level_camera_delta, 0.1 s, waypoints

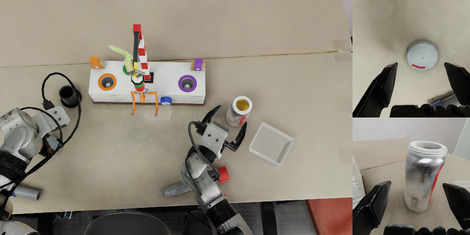R 136 859 262, 57 11 82, 82 -3 -57, 72. L -332 891 205, 0 100 1, 57 0 -82, 66. Camera 924, 0 96 29, 100 0 0

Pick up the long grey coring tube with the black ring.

R474492470500499501501 L501475498498500501501
